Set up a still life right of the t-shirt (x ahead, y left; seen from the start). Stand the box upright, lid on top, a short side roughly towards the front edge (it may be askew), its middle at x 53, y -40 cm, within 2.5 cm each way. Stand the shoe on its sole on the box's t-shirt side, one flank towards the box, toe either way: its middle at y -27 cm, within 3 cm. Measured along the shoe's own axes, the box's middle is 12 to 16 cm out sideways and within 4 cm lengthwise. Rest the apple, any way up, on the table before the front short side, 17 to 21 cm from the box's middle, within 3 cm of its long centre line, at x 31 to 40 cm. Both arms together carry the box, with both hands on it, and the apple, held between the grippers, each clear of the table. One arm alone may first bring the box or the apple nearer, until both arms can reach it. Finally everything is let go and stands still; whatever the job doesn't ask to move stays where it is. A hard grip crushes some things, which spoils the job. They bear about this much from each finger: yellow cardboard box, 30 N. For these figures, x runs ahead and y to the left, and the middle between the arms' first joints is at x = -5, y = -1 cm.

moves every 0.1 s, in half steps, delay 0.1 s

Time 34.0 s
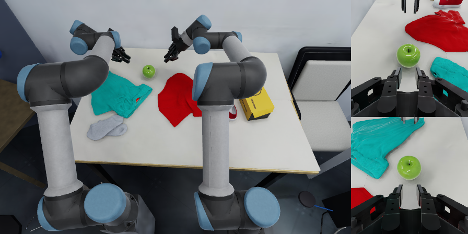C557 R485704478434575498497500600025 L433704477574567498502495400025

L502504500
hold
hold
hold
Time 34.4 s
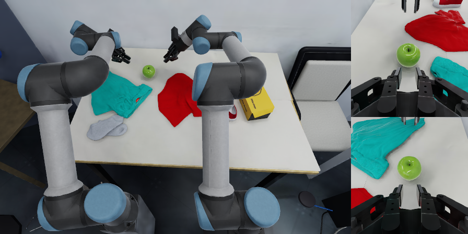C557 R485704478434575498497500600025 L433705477574567498502495400025

R496510500 L504514500
R494522500 L506526500
R486556499 L514558499
R480584498 L520580498
R470602496 L532596499
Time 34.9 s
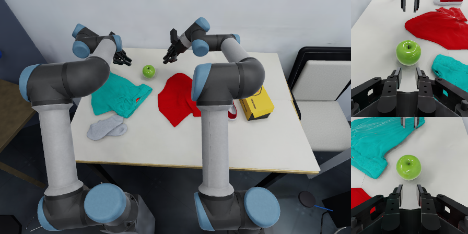C557 R484709478434575499497499600025 L434711477574567498502495400025

R466602497 L538592499
R458584497 L546574498
R453570496 L552556498
R458542497 L546530500
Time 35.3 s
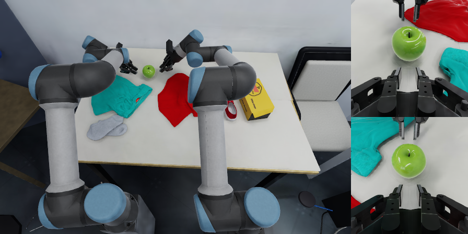C557 R477725478434575499497499600025 L441727477574567498502495400025

R468526497 L538514501
R478510498 L526502500
R482508499 L522502500
R486508499 L516498501
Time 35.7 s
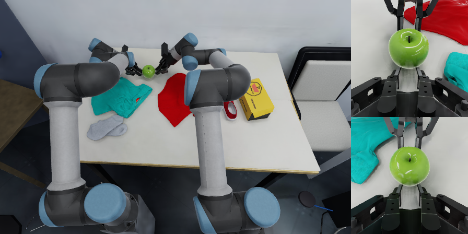C557 R471728478434575498497500600025 L447730477574567498502494400025

R486508499 L516496503
R488490495 L516478501
R490474495 L516460501
R489464493 L516450501
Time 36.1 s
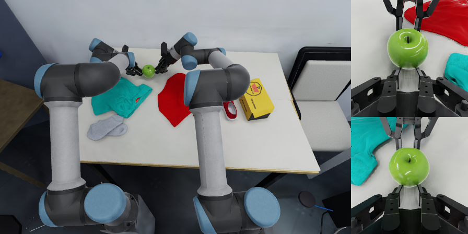C557 R471727478434575499498500600025 L447729477574568498503494400025

R490466495 L516454501
R490480495 L516466503
R488490497 L516476503
R488498497 L514484503
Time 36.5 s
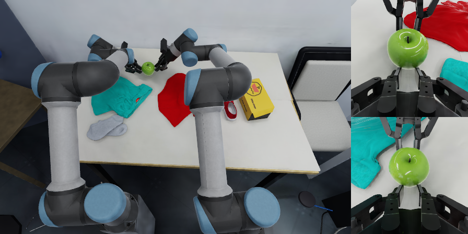C557 R471722478434575499498500600025 L447724476574568498503494400025

R490498497 L516484503
R490500495 L516486503
R490500495 L514486503
R490500495 L514486503
R490500495 L516486503
R503496488 L524482496
R518492478 L533478487
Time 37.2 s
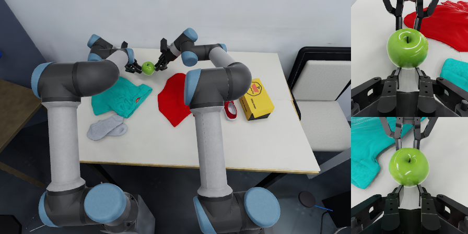C557 R471721478434575499498500600025 L447724476573568498503494400025

R549482458500502500500 L563466467502504500500
R572472444 L588458453
R595464430500504500500 L611450437502506500500
R602462425500504500500 L619448432502506500500
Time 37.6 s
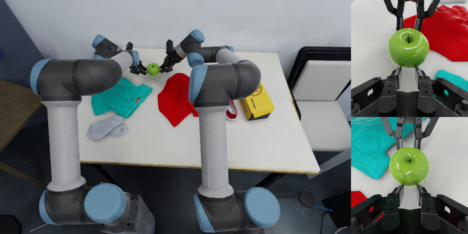C557 R481718470434576499499500600025 L458720470573568497502493400025

R606466417500506500500 L620452424502508498500
R603470413 L620458422504506498500
R601478407500504500500 L615466414504506498500
R598486404500504502500 L613472410502506500500
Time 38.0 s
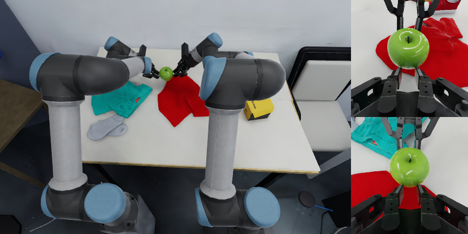C557 R501712456435576501502500600025 L477715456573568495499493400025

R594492398500506502500 L609478405502508500500
R592496394 L606482401502508498500
R589500392500504500500 L604484399504506498500
R590500394500504500500 L604484399502506498500
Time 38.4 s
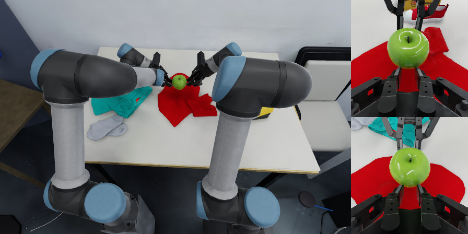C557 R519711437434575504505500600025 L495713438573568492495493400025

R590500394498506500500 L604486399502506498500
R589500392 L604486397502506498500
R589500392498504500500 L604486397504506498500
R589502392500504500500 L602486399504506498500
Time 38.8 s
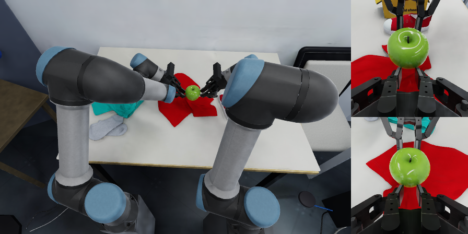C557 R536710418435576505508500600025 L513713419572568490493493401025

R589502392 L602486399502506498500
R589502392500504502500 L602486397502506498500
R592502394498504502500 L606486399502506498500
R594502396498506502500 L608486401502508498500
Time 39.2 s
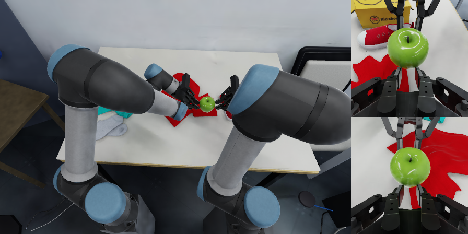C557 R553710399435576508511499599025 L530713401572568488490493401025

R598502402498506500500 L613486408502508498500
R603502405500506502500 L615486414502508498500
R610502419500506502500 L624488426502506498500
R615502428498506502500 L629490433502506498500
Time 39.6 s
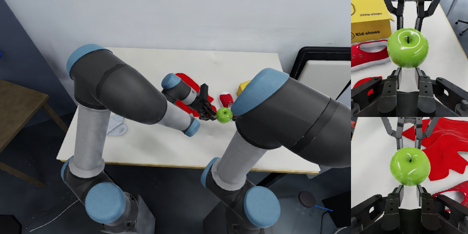C557 R570710384436576510514499599025 L546713387571569486486494401025

R622502450498506500500 L637490455502508498500
R628502465498506502500 L642490472502508496500
R632504489498506502500 L646492496502508496500
R631508501498506502500 L647496506502508498500
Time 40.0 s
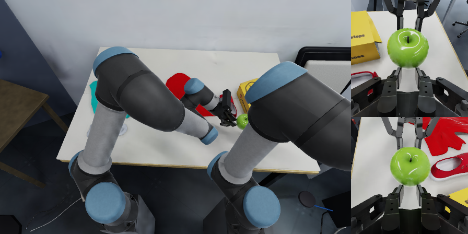C557 R596710374436576513519499598025 L573712378571568483482494402025

R611516507498506502500 L625502510502508498500
R590522501 L605510503500506498500
R564536495 L578524496
R551546490 L565534491
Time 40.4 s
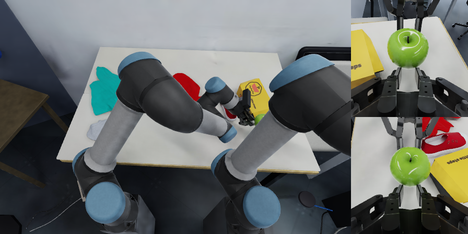C557 R616713375437576515522499598025 L593715379570568480479494402025

R533558485498502502500 L547546486
R523562484 L537550483502504498500
R511554485 L525544486
R503546490 L519534490
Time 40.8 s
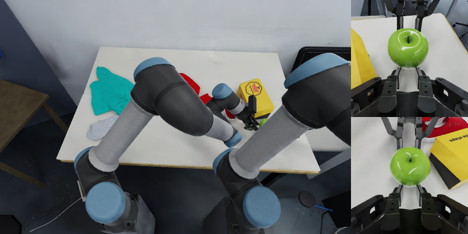C557 R624722373437576515523499597025 L600724378570568480478494403025

R497536492 L514522495
R496534494 L510520495
R494520495 L508508495
R494512495 L508500495
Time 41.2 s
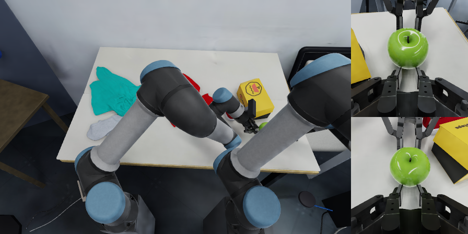C557 R625728373437576515523499597025 L601730377570568480477494403025

R494504495 L508492495
R494504495 L508492497
R494504497 L508492497
R494504497 L508492497
R494504497 L508492497
R494504497 L508492495
R507504493 L494492500
R519502490 L480492504
R539484485 L459474509
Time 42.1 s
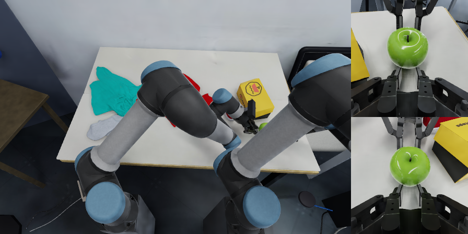C557 R625728372437576515522500597025 L601731377570568479477494403025

R551464484 L447456514
R551436486500502502510 L449426516502500498509
R543420488500502502510 L457410516502500498509
R531402491500500500527 L471394512500500498525
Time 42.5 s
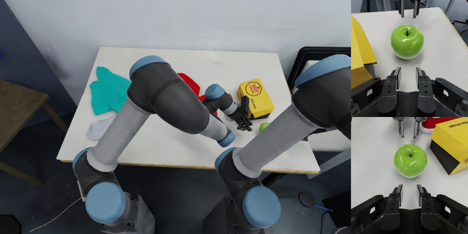C557 R633720370436575515523500597030 L592723379570568479477494403031

R525396492500500500518 L475390510500500498517
R518404495500500498533 L485396507500500498532
R514416495500500500522 L488406505502500498520
R508434497500500500529 L494424504502500500528
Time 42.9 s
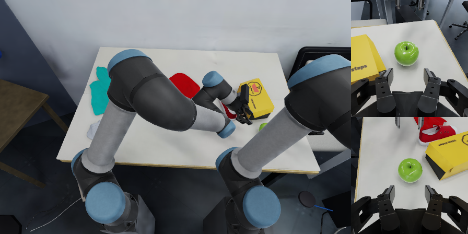C557 R637703369436575515523500597057 L588706380570568479477494403058

R506444498500500500519 L496436504502500500517
R504464498500502498517 L498454504502500498516
R504476498500500498508 L500466504502500498505
R504490498 L500480504
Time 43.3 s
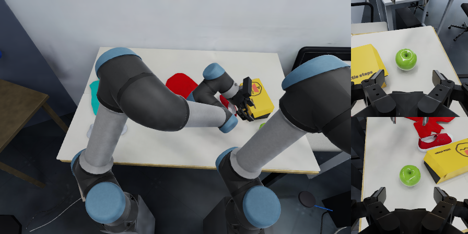C557 R637694369436575515522500597081 L587697380570568479477494403082

R504494498 L500486504
R504498498 L500490502
L500490502
L500492502
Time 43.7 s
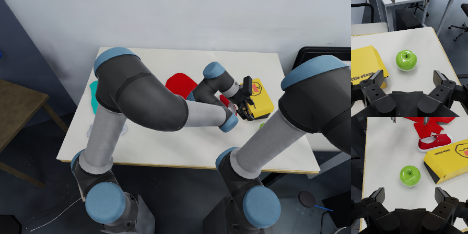C557 R637693369436575515522500597085 L587695380570568479477494403084

L500496502
hold
hold
hold
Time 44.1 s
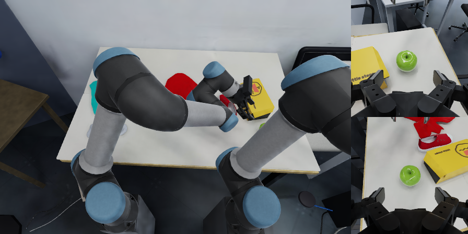C557 R638693369436576515522500597085 L587695381570568479477495403084

hold
hold
hold
hold
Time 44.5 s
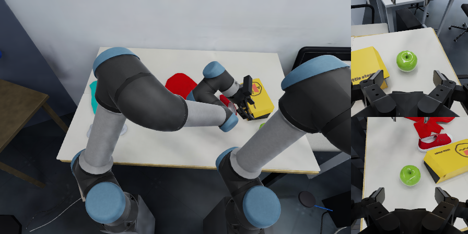C557 R638693369436576515522500597085 L587695381570568479477495403084

hold
hold
hold
hold
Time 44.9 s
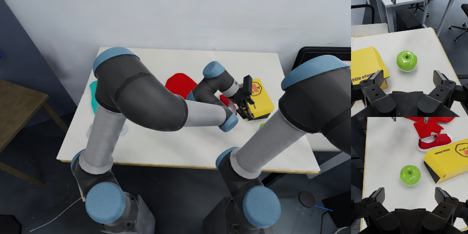C557 R638693369436576515522500597085 L587695381570568479477495403084

hold
hold
hold
hold
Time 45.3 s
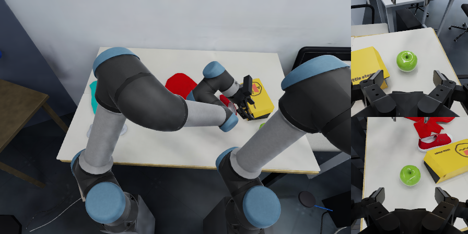C557 R638693369436576515522500597085 L587695381570568479477495403084

done
